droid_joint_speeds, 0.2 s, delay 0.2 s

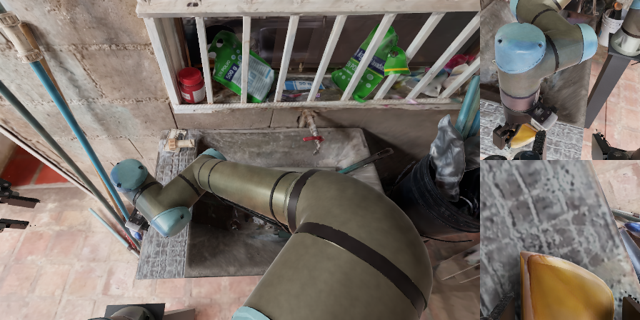R joints 137 -58 98 -132 -90 71, 328 252 19, 1 3 -100, 40 92 3, 88. L joints 122 -110 107 -62 -129 296, 230 401 362, 4 -71 -71, -97 -20 15, 41. Camera 83 14 773, 52 -3 -85, -3 -100 1

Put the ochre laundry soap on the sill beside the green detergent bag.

[0.00, 0.00, 0.00, -0.01, 0.00, 0.00, 0.00, 0.00, 0.00, 0.00, 0.00, 0.00, 0.00, 0.54]
